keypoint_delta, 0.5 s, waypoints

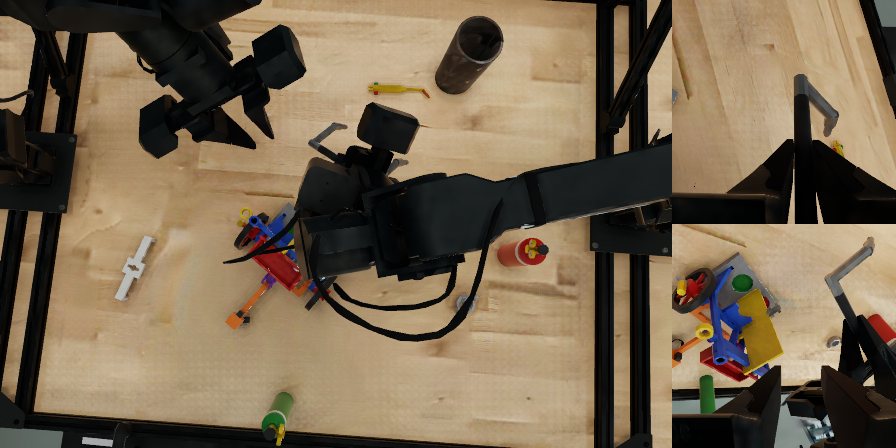R -88 524 165, 43 83 -35, 88 -30 38, 21. L 9 589 151, -33 73 60, 35 -49 79, 9. Camera 756, 0 99 12, 100 0 0

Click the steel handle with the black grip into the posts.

R416439427536498529537469505 L465463413444476489440454504
